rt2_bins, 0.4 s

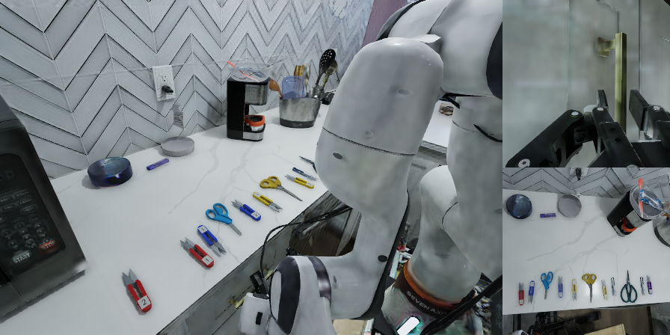R 333 175 -136, 61 -48 -63, -69 8 -72, 29. Camera 152 512 478, 48 -70 -53, -81 -59 5

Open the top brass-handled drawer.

0 128 128 127 127 128 129 171
